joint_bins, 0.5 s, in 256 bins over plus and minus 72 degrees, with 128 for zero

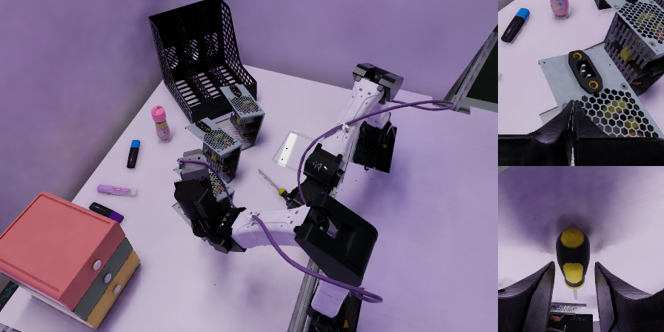R joints 73 117 83 -58 9 -76, 160 19 21, 14 -9 -99, 50 86 -1, 36. L joints -8 91 48 27 44 11, 409 138 169, 60 -78 -20, -79 -61 0, 0. Camera 84 595 942, 21 -57 -80, -94 -35 0

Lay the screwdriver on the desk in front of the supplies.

126 128 126 131 124 126 117 128 128 128 128 128 128 0
